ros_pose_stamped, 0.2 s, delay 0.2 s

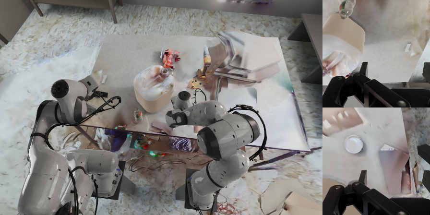R 402 -114 188, 4 3 -100, -95 30 -3, 89. L 349 360 509, 49 -1 -87, 2 100 0, 89. Camera -140 -33 1358, 47 3 -88, 11 -99 2
right_pose: {position: {x: 0.4015, y: -0.1137, z: 0.1885}, orientation: {x: -0.593, y: 0.805, z: -0.001, w: 0.026}}
right_gripper: {position: 0.0888}
left_pose: {position: {x: 0.3491, y: 0.3597, z: 0.5087}, orientation: {x: 0.008, y: 0.967, z: -0.005, w: 0.253}}
left_gripper: {position: 0.0888}

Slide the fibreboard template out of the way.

right_pose: {position: {x: 0.4175, y: -0.0854, z: 0.1571}, orientation: {x: -0.641, y: 0.768, z: -0.001, w: 0.008}}
